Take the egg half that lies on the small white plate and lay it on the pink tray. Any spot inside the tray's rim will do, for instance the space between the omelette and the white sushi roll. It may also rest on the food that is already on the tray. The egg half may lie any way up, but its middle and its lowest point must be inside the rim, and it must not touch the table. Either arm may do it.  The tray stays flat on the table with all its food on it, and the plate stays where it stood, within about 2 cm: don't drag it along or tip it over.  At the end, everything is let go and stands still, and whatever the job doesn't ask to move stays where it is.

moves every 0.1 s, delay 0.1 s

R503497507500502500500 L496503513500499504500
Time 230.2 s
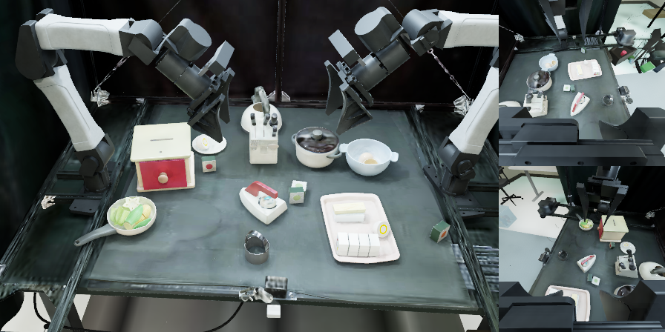C539 R539649467426566488484500599074 L483655470572568486481499402074

R505495514500505500500 L491506526499498509500
R510490525500508500500 L485512546498498515500
R513486534500511500500 L482517555497499518500
R514484538500512501500 L482523559497501520500
R514484538500512501500 L482527557496503520500
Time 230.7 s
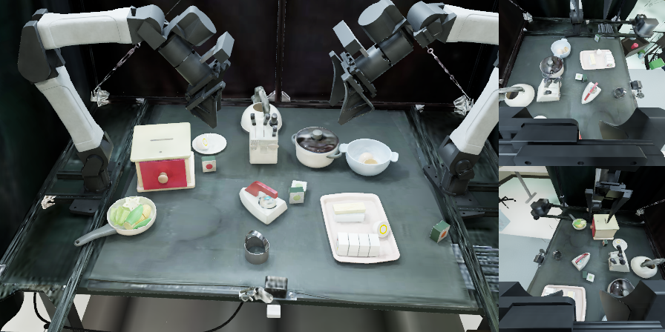C539 R542645475425566494492500600074 L476658488561579492491496400074

R515486537500511500500 L482530556496505520500
R515487537500511499500 L482531557496505519500
R514488532500510499500 L483535556496505519500
R512489528500509499500 L483538557496504519500
R509492520500508499500 L485541551496503520500
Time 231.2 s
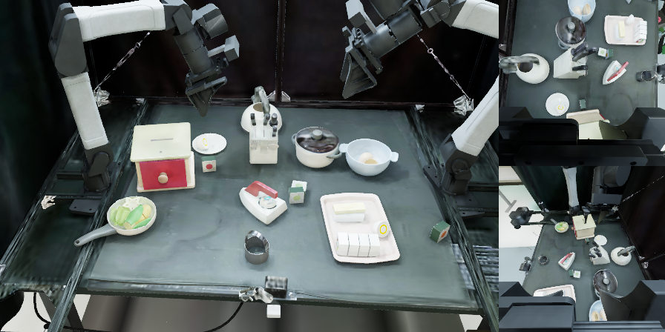C539 R547639491425565508511500599074 L468669515536593489499489401074

R508495516500507499500 L485543546497502520500
R505499510500504499500 L487542535498502518500
R504502506500503499500 L487541529499501518500
R503502503 L489535519499502513500
R503503502 L491531513500501508500
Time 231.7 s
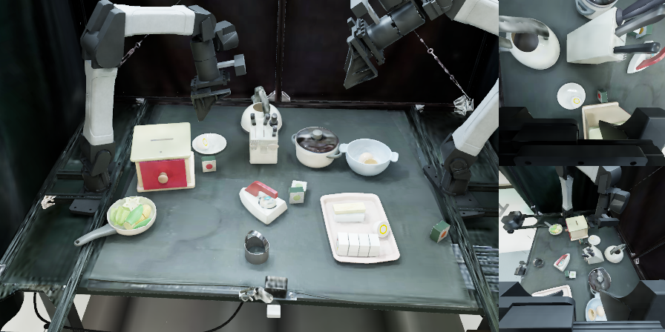C539 R549636496425565513517500599074 L464684530515598485502484401074

R503503503 L493524507500501505500
R503503503 L490523501498501506500
R502503502 L487522496497501507500
R502503501 L487520496496501507500
R501503501 L487518495496500507500
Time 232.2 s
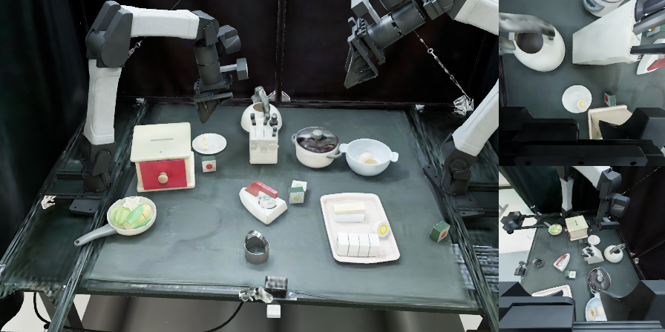C539 R549636496425565513518501598074 L465687534516598487501487401074

R501503501 L487517496496500507500
R501502501 L487517495496500507500
R501502501 L487517495497500507500
R501502501 L490515496497500506500
L494509498498500504500
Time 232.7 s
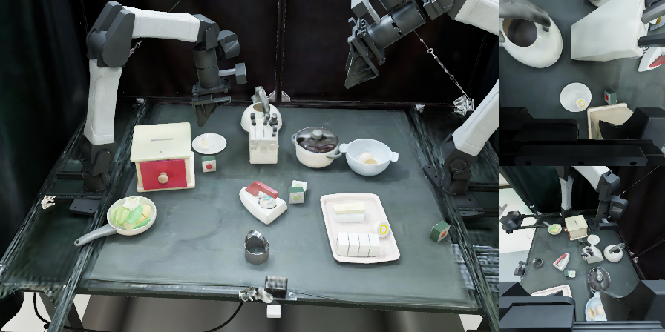C539 R550636496425565513518501598074 L463690533512598485501485401074

L498503500
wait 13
L501507499500502500500
L502514497499503501500
L501522495497505502500
L499527493496507503500
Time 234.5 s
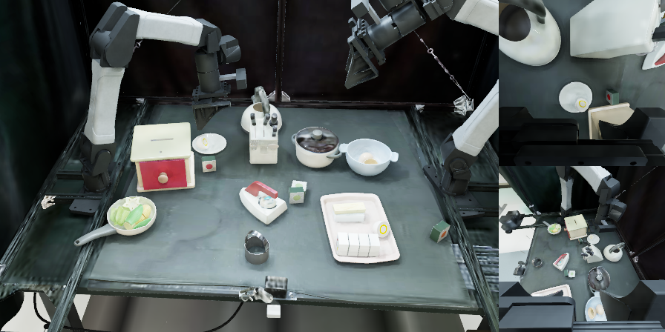C539 R550637496426565514518501598074 L462695533509598484501484401074

L499527492496507503495
L500524492496507503495
L501519492497506502500
L501517491498504501500
L501514491498503500500
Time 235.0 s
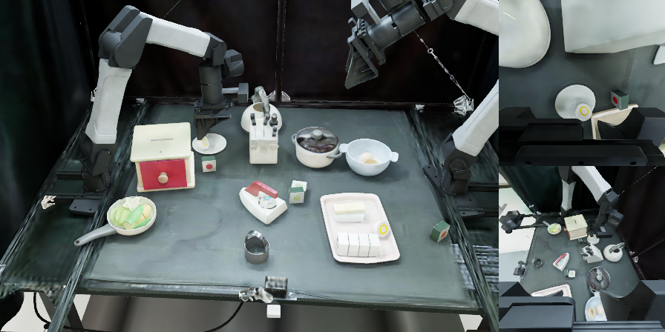C539 R550637496426565514518501598074 L462703533505598480496481402068

L500513492
L500512492
L500512492
L501512491
L501510491
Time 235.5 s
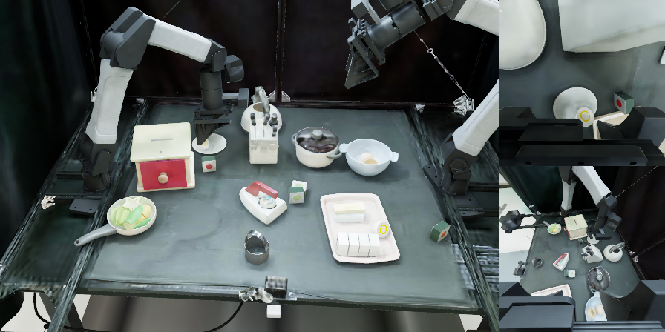C539 R550637496426565514518501598074 L462706533505598480495481402068

L500508491
L501506492
L501505492
L501505492
L501504492
L501504492
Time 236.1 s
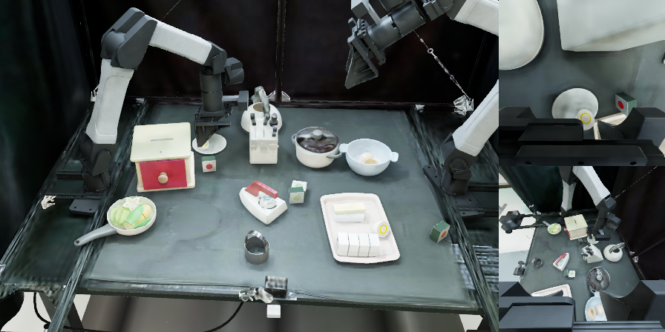C539 R550637496426565514518501598074 L462708532504598480495480402068

L501503493
L501502495
L501501497
hold
hold
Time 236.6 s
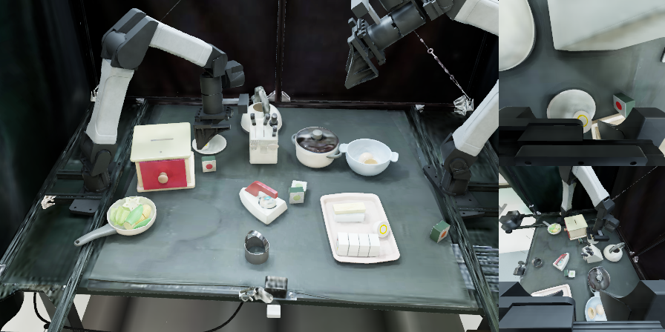C539 R550637496426565514518501598074 L462709531504598479494479402068

hold
hold
L502500500501500500492
L504501500501500500492
L504501500500500500490
L503501500500500500495
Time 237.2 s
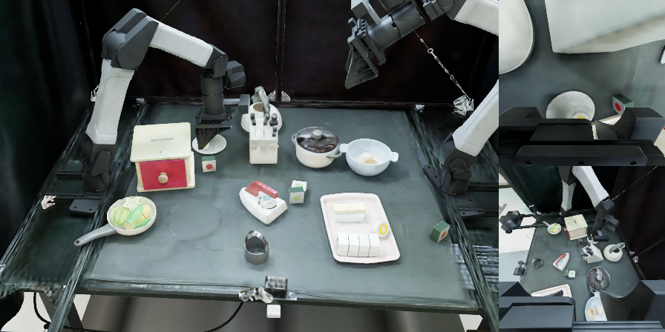C539 R550637496426565514518501598074 L463709530504598479493479403056

L503499501
L503498502
L503498502
L503498502
L503498502
L503498502
L503498502
L503498502
L502498502
L502498502
L503498502
L502498502
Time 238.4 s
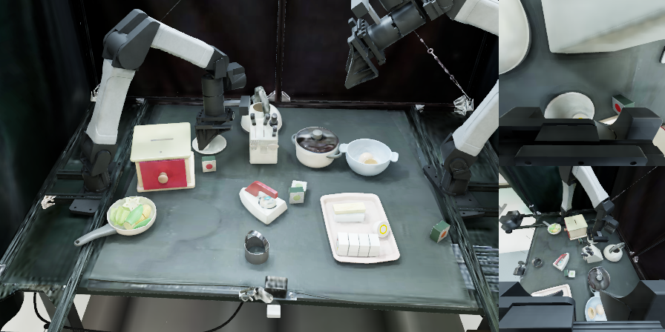C539 R550637496426565514518501598074 L463710530504598478493479403053

L502499502
L500500501
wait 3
L500500500500499500493
L500500500500499500493
L500500500500500500485
